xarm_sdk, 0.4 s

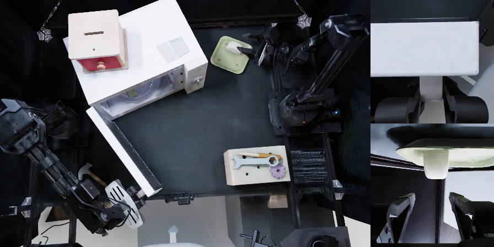R 302 -279 74, 50 83 -26, -86 51 -3, 52. L -285 138 167, 20 -29 -94, -83 -56 -1, 17. Camera -239 -10 1010, 21 -1 -98, -6 -100 0
right.set_servo_cartesian([302.1, -279.3, 73.6, -174.4, 74.7, -115.3])
right.set_gripper_position(706)
left.set_servo_cartesian([-285.3, 138.4, 167.1, -179.5, -20.6, -56.0])
left.set_gripper_position(233)

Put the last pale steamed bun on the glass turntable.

right.set_servo_cartesian([299.0, -284.9, 62.1, -180.1, 73.8, -118.2])
right.set_gripper_position(710)
left.set_servo_cartesian([-287.5, 140.4, 165.1, -179.3, -20.4, -56.4])
left.set_gripper_position(0)
